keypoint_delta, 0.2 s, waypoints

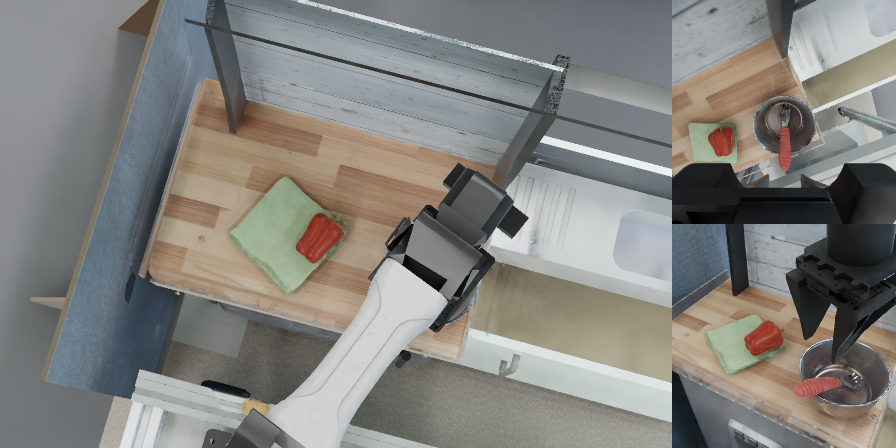R 81 1298 149, 7 99 9, 77 0 -63, 42. Camera 1422, 0 98 18, 100 0 0

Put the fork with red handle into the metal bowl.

R498488499506499512513498507
